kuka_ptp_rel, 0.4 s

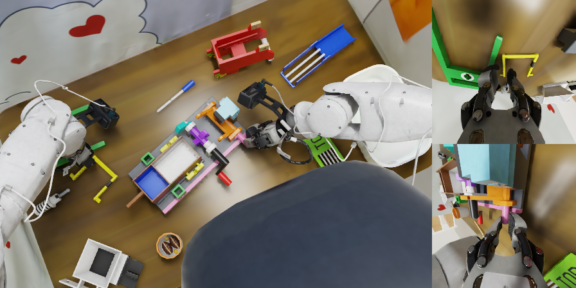R joints -19 -26 -14 -106 17 5 24, 345 -139 61, 20 62 -76, 32 -77 -55, 13. L joints -1 -65 31 -63 8 -26 -56, 476 242 51, -3 8 -100, -92 -40 -1, 16. Camera 179 25 1030, 20 -9 -98, -42 -91 0

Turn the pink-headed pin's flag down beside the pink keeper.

R: PTP_REL {A1 3.78, A2 -4.30, A3 -2.41, A4 -8.69, A5 -8.75, A6 23.58, A7 1.40}
R: GRIP(0.0)
L: GRIP(15.1)
